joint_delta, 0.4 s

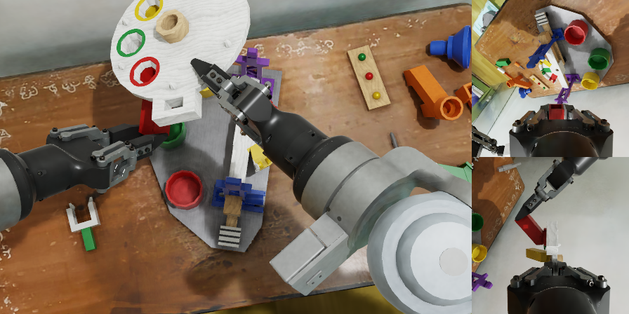R joints 12 38 -56 122 -17 -24 -24, 529 42 320, 68 63 -38, 18 35 92, 8. L joints -81 -57 146 -118 39 5 -20, 483 103 237, 45 -62 -64, 49 77 -40, 25. Camera 308 -7 864, 23 2 -97, 0 -100 -2

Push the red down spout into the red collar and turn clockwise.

R500500500500500499500492 L530530497545574496444475
